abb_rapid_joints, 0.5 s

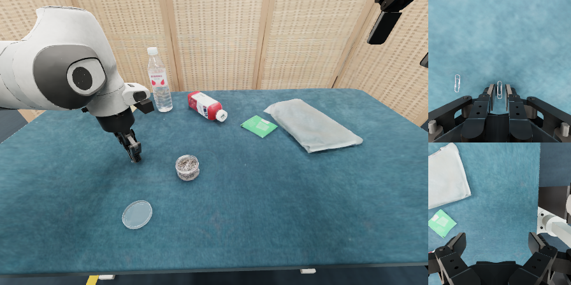R joints -1 -41 0 -153 0 113 46, 338 -255 312, 3 0 -100, -100 4 -3, 85. L joints 3 17 -6 -146 4 162 -6, 451 213 20, 0 -1 -100, -72 -70 1, 16. Camera 104 -16 368, 75 0 -66, -2 -100 -1
T_ROB_R: MoveAbsJ [-0.9,-41.0,0.1,-152.6,0.4,113.5,45.9], vmax, fine, tool0;
T_ROB_R: g_MoveTo 84.9;
T_ROB_L: MoveAbsJ [2.6,16.8,-6.0,-145.7,4.3,162.0,-6.5], vmax, fine, tool0;
T_ROB_L: g_MoveTo 15.6;

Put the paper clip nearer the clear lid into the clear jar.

T_ROB_L: MoveAbsJ [1.9,16.9,-5.3,-145.7,5.1,162.6,-7.4], vmax, fine, tool0;
T_ROB_L: g_MoveTo 0.0;
